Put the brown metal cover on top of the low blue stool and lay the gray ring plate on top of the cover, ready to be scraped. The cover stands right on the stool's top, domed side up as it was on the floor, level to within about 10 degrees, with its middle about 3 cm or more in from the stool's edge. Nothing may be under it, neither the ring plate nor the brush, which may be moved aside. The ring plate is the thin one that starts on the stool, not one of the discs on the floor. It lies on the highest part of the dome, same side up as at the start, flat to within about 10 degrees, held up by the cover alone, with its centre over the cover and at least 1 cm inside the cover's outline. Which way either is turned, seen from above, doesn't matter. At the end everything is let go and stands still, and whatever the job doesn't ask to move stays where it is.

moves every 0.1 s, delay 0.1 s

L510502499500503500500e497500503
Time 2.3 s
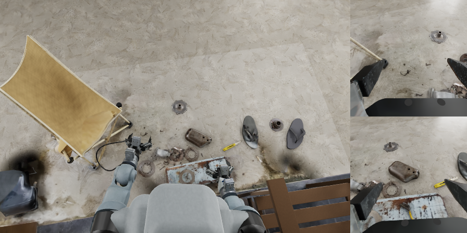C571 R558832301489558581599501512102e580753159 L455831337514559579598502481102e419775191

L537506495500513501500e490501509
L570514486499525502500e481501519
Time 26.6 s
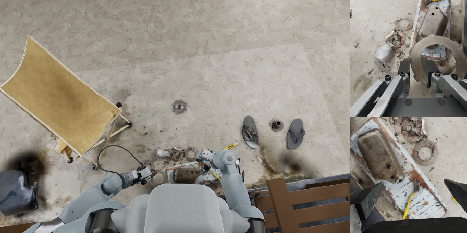C571 R540847299476596510539500592101e581784206 L475843285560575527538503407019e376744208

L534510506
L533511506
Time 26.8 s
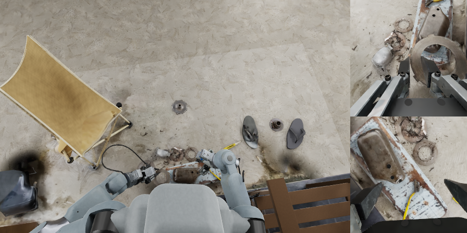C571 R540847299476596510539500592101e581784206 L481846287560575527538503407019e379750208

L534512507
L534511505
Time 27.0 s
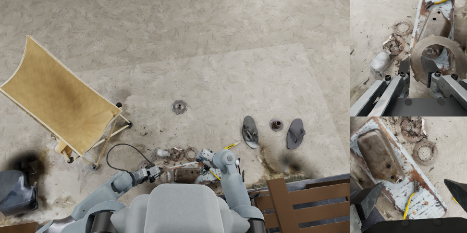C571 R540847299476596510539500592101e581784206 L489849289560575527538503408019e385757209

L533511506
L534512507
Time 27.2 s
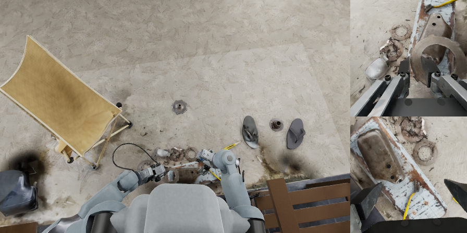C571 R540847300476596510539500592101e581784206 L493850290560575527538503408019e388761210

L534511506
L532512506
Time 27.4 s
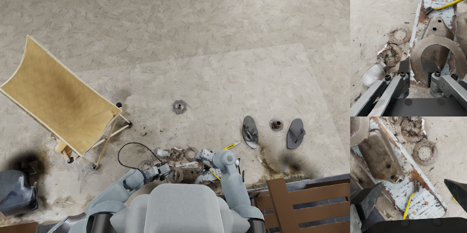C571 R540847300476596510539500592101e581784206 L500852291560575527538503407019e393766212

L529513506
L526511505
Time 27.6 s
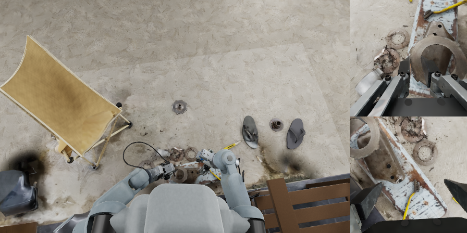C571 R540847300476596510539500592101e581784206 L506855292560575527538503407019e397771213

L520509503
L513511502
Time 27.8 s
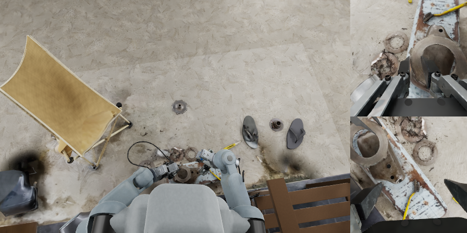C571 R540847300476596510539500592101e581784206 L510857293560575527538503407019e401774215

L507512501
L505511500
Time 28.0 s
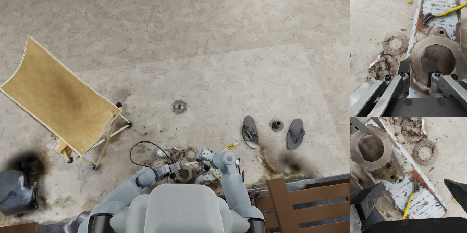C571 R540847300476596510539500592101e581784206 L512859294560575527538503407019e403775215

L505509500
L505507500
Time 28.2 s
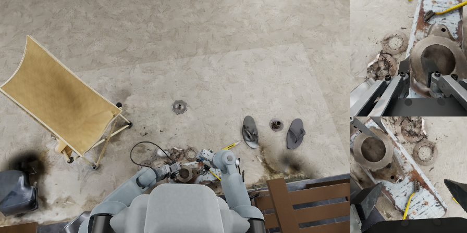C571 R540847300476596510539500592101e581784206 L512861294560575527538503407019e404776216

L504507500
L505507500
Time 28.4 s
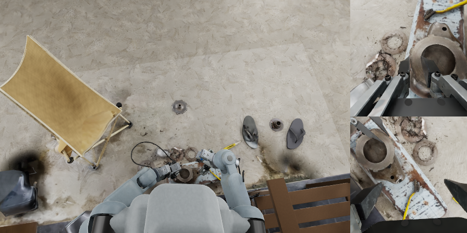C571 R540847300476596510539500592101e581784206 L513863294560575527538503407019e405777216

L505507500
L504503500
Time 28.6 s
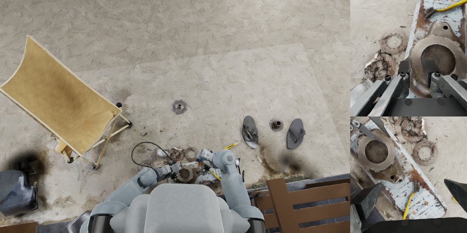C571 R540847300476596510539500592101e581784206 L513864294560575527538503407019e405777216

L503501500
L503499500
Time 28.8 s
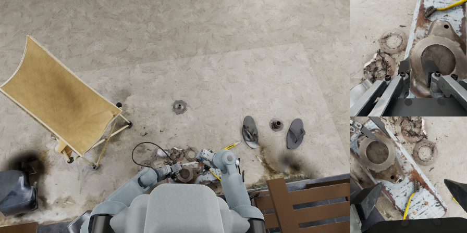C571 R540847300476596510539500592101e581784206 L513865294560575527538503407019e406777216

L503499500
L503499500
L503499500
L502499500
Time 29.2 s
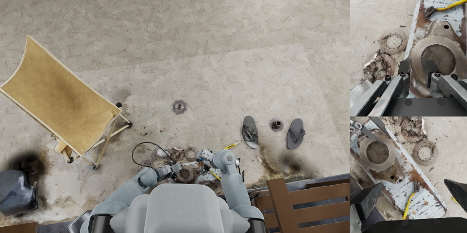C571 R540847299476596510539500592101e581784206 L514865294560575527538503407019e406777216

hold
hold
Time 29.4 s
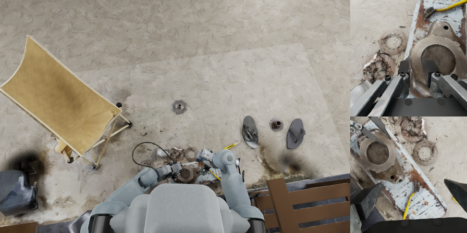C571 R540847299476596510539500592101e581784206 L514865294560575527538503407019e406777216

hold
L501500500500500499522
L501500500500500499522
L499501499499499500519
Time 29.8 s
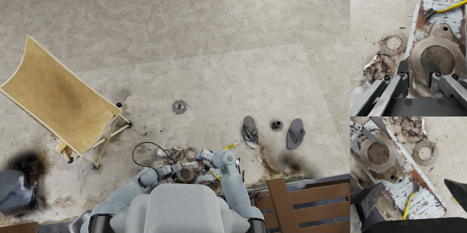C571 R540847299476596510539500592101e581784206 L514865294561575527538503407028e406777216

L499501500499499500506
L500500500
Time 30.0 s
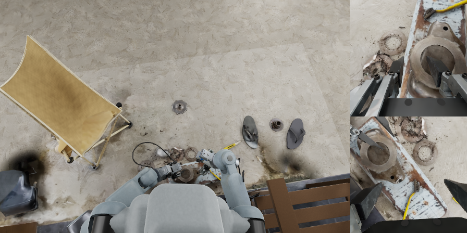C571 R541847299476596510539500592101e581784206 L514865294561575527538502408039e406777216

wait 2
L500490500
L500480500
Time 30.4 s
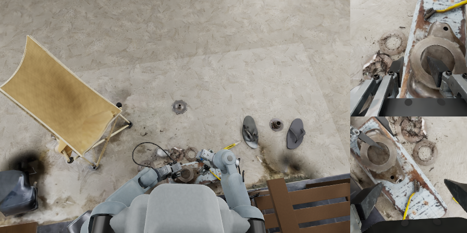C571 R541847299476596510539500592101e581784206 L514864294561575527538502408040e406777216

L490465496501501500531
L480456492501501500531
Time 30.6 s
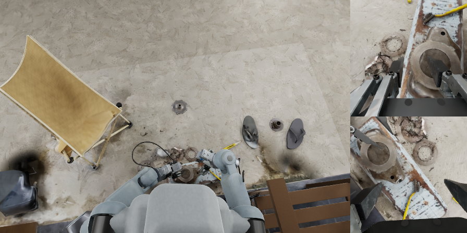C571 R541847299476596510539500592101e581784206 L514859294561575527538502408044e404776215

L476452490500500500540
L479450490500500500537
